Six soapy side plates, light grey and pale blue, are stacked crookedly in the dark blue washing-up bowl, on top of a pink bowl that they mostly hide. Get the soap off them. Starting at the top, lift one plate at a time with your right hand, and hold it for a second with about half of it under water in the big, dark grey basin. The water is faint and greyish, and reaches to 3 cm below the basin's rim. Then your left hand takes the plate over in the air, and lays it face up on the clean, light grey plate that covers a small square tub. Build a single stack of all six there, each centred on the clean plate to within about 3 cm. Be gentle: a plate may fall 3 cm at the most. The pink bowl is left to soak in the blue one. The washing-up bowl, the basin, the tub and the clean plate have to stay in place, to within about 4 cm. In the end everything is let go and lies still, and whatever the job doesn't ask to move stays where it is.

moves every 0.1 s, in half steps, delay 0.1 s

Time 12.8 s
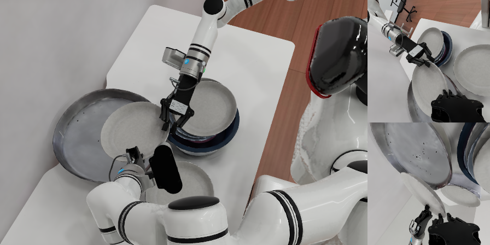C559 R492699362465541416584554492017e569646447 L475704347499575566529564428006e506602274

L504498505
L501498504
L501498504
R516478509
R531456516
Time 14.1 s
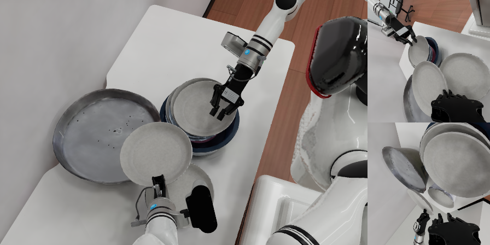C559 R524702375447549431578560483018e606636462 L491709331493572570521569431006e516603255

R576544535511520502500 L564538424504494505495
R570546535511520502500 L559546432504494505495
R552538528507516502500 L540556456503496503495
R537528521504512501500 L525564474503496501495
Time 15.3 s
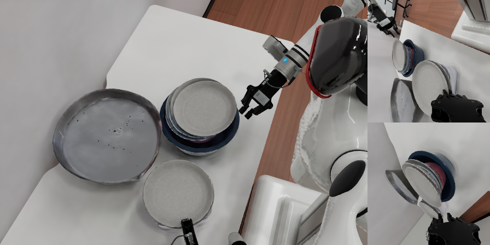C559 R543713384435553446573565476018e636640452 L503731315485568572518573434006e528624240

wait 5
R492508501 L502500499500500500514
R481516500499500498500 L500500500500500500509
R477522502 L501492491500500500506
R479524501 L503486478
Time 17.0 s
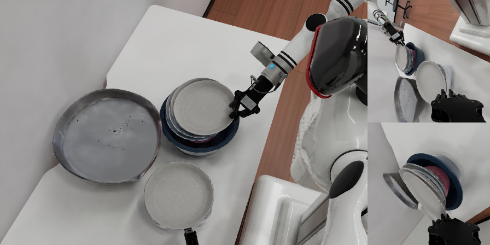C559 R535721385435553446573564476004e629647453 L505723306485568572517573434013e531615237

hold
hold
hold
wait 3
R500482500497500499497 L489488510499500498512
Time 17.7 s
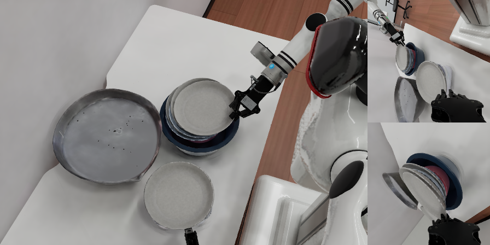C559 R536720384435553446573564476004e628646454 L505723306485568572518573434013e531614238

R497462499496500499497 L480474522499500496512
R482436496494500500497 L462458537499502496508
R469422492491502499497 L456452543498502494500
R436442480492504496497 L449446552498504494500
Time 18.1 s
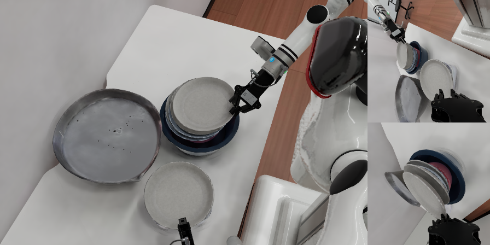C559 R534712384435552444574561472004e622640458 L501717311488569571522572434024e527610241

R411468470493504492497 L448446557496504495500
R395480467497504492497 L445448560496504495500
R393486468497504491497 L445450560496504495500
R394486464495504491497 L444454562496506495500
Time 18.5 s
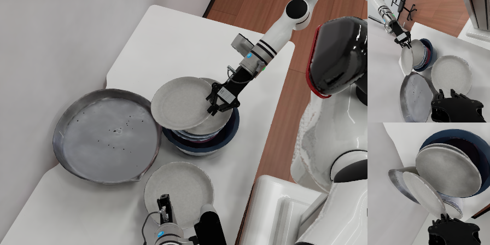C559 R516705379437553444576554465004e595632462 L491707322493572570527568432024e520601250

R394486464495506491497 L444456564498506494500
R394486464494506489497 L446462562498506494500
R392484464494504489497 L451466558496504495500
R392486464495504491497 L460474548497504497500e473488563
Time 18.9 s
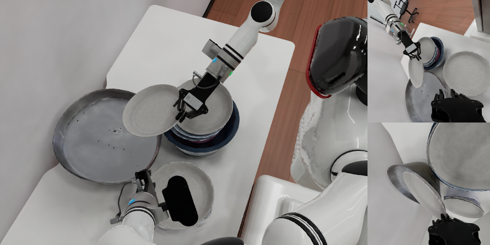C559 R495703372439556444579545459004e571626455 L481699333499573568530565430024e513597262

R394488464495506491497 L469480539e481492554
R403510467493506486497 L483492519
R408528469491506482497 L494496508
R431556480492506477498
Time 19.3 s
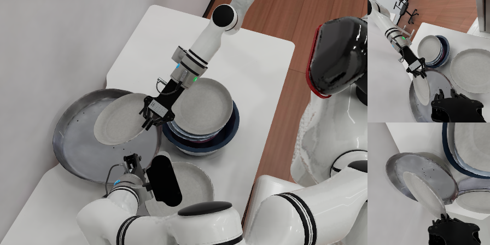C559 R475703365442559444581535452004e555622441 L476696339501574567530564429024e510596270

R450568484494504477497 L499498503
R473564490496502482497
R483548493496502489498
R494526496497502492497
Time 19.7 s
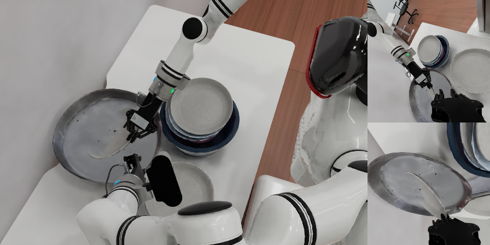C559 R466715363449564443583521449004e547628429 L476696339501574567530564429024e510596270

R497510499 Le497498510
R499498498 Le497498510
hold
hold
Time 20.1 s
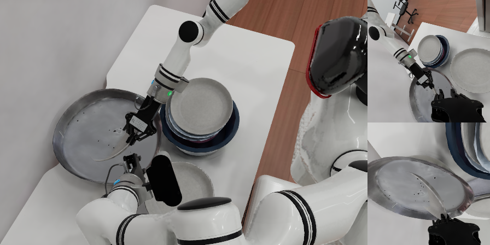C559 R465718363450565443583518448004e547631426 L476696339500574567529564429024e509595271

R496498499
hold
hold
R503500497
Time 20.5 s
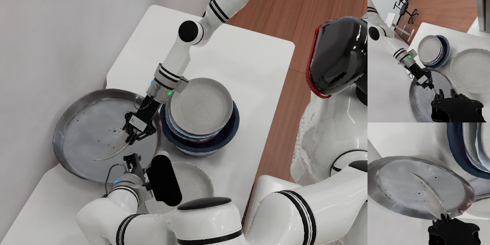C559 R465718363450565443583519448004e547631426 L476696339500574567530564429024e509595271

hold
hold
hold
hold
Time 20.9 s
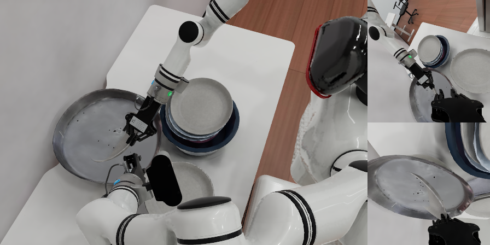C559 R465718363450565443583518448004e547631427 L476696339500574567529564429024e509595271

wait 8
R505486502500492506498
R513472506498486511498
R520454510495480517498
R527444511494474519498
R536442511495470521498
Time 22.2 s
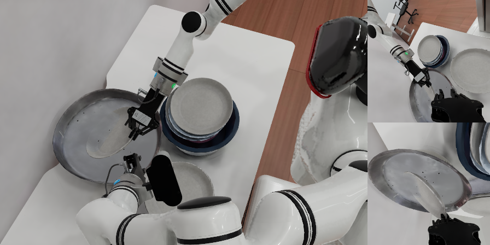C559 R468711364451559436587527458004e550631433 L476696339500574567529564429024e509595271

R543446508495466523498
R559460498497464522498
R568470495497466522498
R574484488498468520498
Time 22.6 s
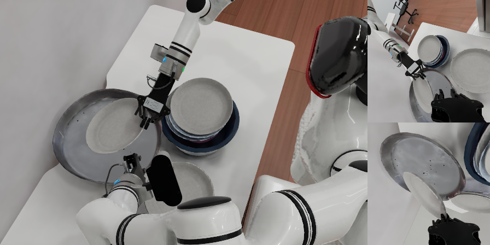C559 R478701366458551424588542479004e557632442 L476696339500574567529564429024e509595271

R576490486500470519498
R561494487501478515498
R545496490499484509498
R523498494499492504498
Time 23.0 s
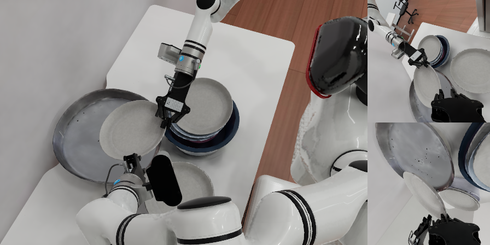C559 R490700364467546418585553496004e562634447 L476696339500574567529564429024e509595271

R509498497
hold
hold
hold
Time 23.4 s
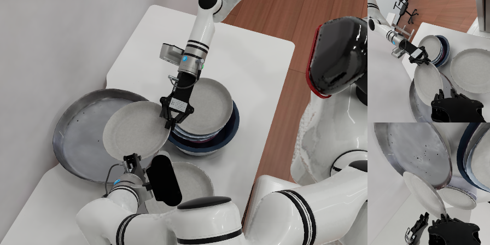C559 R492699363468546417584554498004e563634448 L476696339500574567529564429024e509596272

hold
L498510513497500497500
L497522529
L498528535
L498532530
L498526524
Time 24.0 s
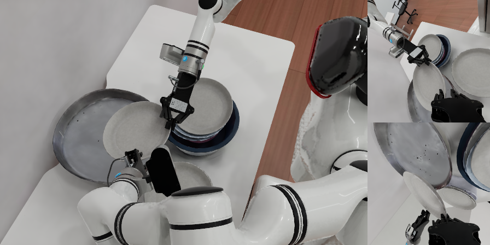C559 R493699363468546417584554498004e563634448 L476701344502575566530563428024e507598275

L498520518
L495510510500500500475
L497504503500500500475
L497500499500500500486
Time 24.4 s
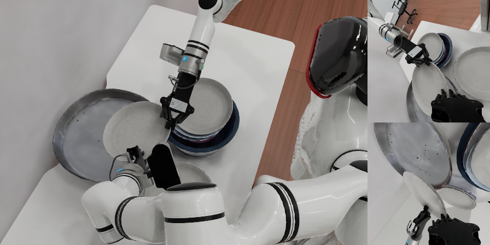C559 R493699363468546417584554498004e563634448 L476704348502575566530563428009e506601278

hold
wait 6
R500502500500500500516
R500502500500500500516
R500502500500500500512
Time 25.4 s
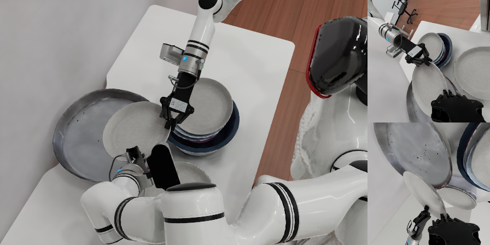C559 R492699363468546417584554498011e563634448 L476704347502575566530563428004e506601278

hold
hold
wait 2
R513478508
R529456517
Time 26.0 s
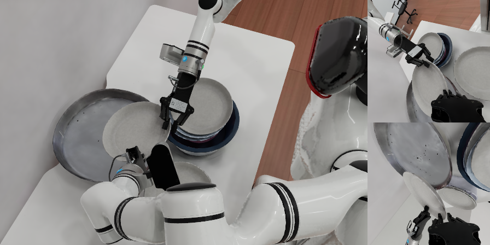C559 R493699363468546417584554498018e564633449 L476704347502575566530563428004e506601277

R551470541508500504500 L514504485499500503497
R567492557515500505500 L527510469499498504497
R577514566522500507500 L547516447502498506497
R579522567524498508500 L556518438503498508497
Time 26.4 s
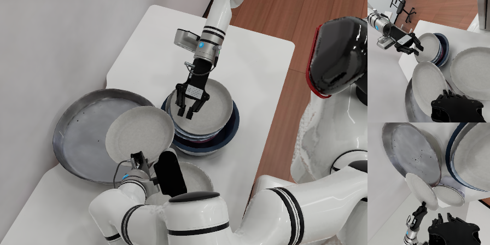C559 R504695372467551420583556502018e574625457 L479705343500575566528564428004e508600272

R579528567524498506500 L568522423503496509497
R577530568524500506500 L575524418503496509497
R574532565524500508500 L579528412503494508497
R572536564524500508500 L576528416503496509497
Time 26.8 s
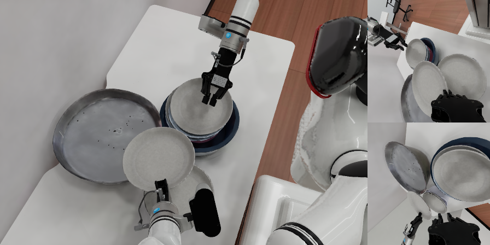C559 R520701385465561429579560513018e588618463 L492710328493573568521567429004e516601255

R566538561522500507500 L561544432503496508497
R564540560522500507500 L545560448502494506497
R559542558522500507500 L525564474503496503497
R554542555519502506500 L511566488503496501497
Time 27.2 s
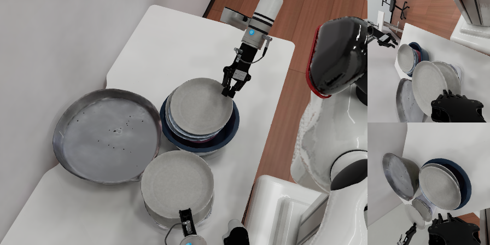C559 R533709397462570439575561524018e600614465 L503719316488572569517570430004e525609243

R541532543515502505500 L501548502
R531524534512500504500 L501534502501498502497
R512512517507500502500 L497516503
R503504508 L501506502
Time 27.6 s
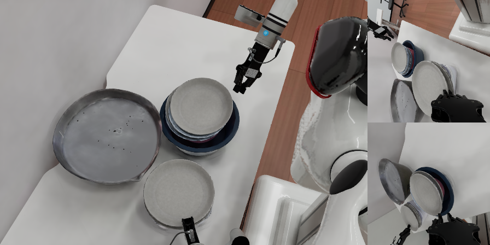C559 R541715404460574446573561529018e608614465 L504728315486571569517570431004e526619241

hold
hold
hold
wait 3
R490508497 L500500500500500500514
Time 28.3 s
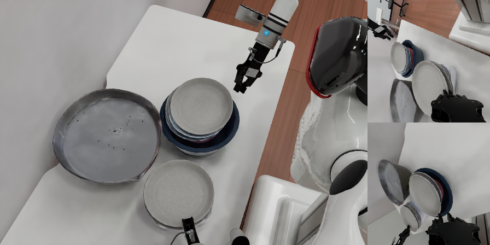C559 R542715405460575447573561530018e608614465 L504729315485571569517570431004e526619241

R483516493 L500500500500500500511
R480522490 L501490491500500500508
R481524490497500499500 L504482482
R482524492 L508472469
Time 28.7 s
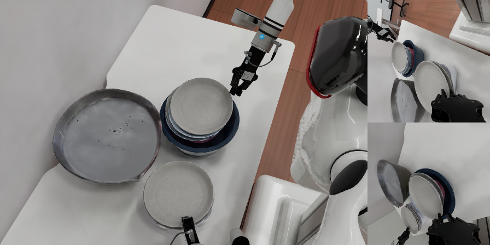C559 R538718404459575447574561530018e605617465 L503727314485571569517571431014e527618240

R485522493 L512464462
R489518493 L508466463
R492514496 L508474468
R495508498500500500482 L506488481
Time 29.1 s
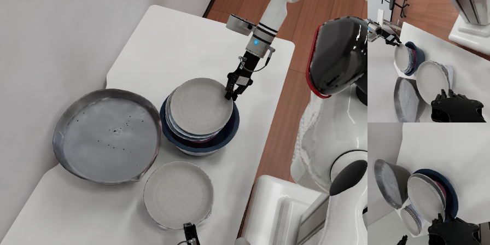C559 R536722403460574447574561529018e602621465 L505721308485571569517571431014e529611239

R497502499500500500482 L504498492
R499500498500500500492 L503502497
L503502497
L503502497
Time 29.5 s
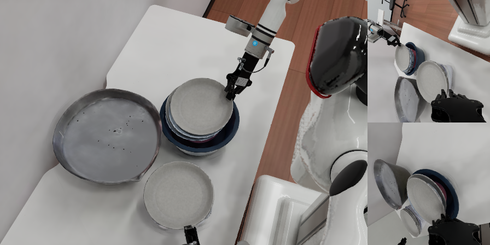C559 R535723403460574447574561529004e601621465 L505720307485571569517571431014e530609239

L503502497
hold
hold
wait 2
R499482496496504499498 L491488510501500497512
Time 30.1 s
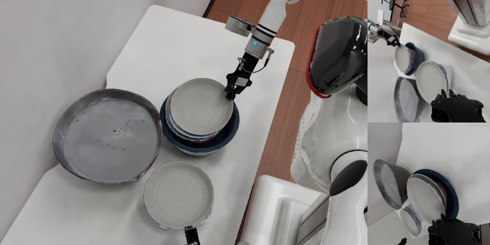C559 R535723403460574447574561529004e601621465 L505720306485571569517571431014e529609239

R498464494494506500498 L480476520501500496512
R487438488491512499498 L463460539501502496508
R478422480488518496498 L457454545498504494500
R446438466489520493498 L449450554498504494500
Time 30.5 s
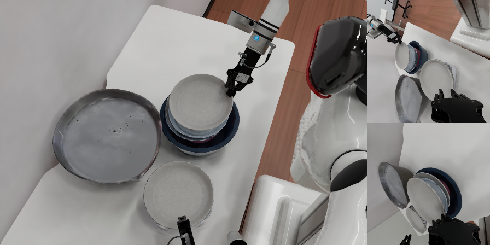C559 R534714401457572446577561521004e601616465 L501715311488572569522569431025e526605243

R419462457492522490498 L446450557498504494500
R405476449494520489498 L444454558499504496500
R407482446496520489498 L445456560499504496500
R404486451498520488498 L446460564500504494500
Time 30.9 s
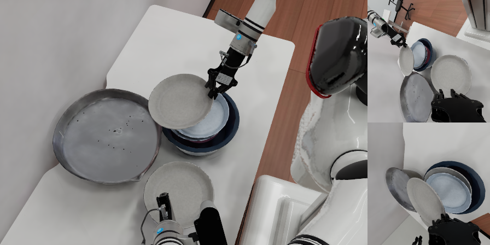C559 R518707392454572448584555503004e584608460 L491706322493573568526567431025e519598253

R402486452498520488498 L445460566500506494500
R402486452496522489498 L447468561498506494500
R403484449496522489498 L451472560498504494500
R402486450495522487498 L462478548499504496500
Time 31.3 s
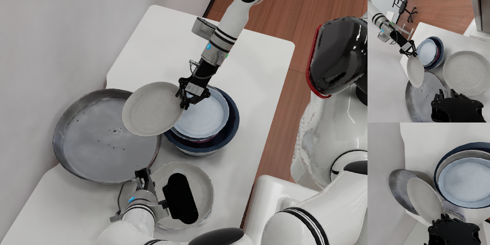C559 R499704382453575453588546487004e562601445 L481699334498574567530565430025e513596264

R402488450495520487498 L470482536501504497500
R409510454497520484498 L485492518
R416530456497520480498 L494498506
R437556467496518476498 Le498494513
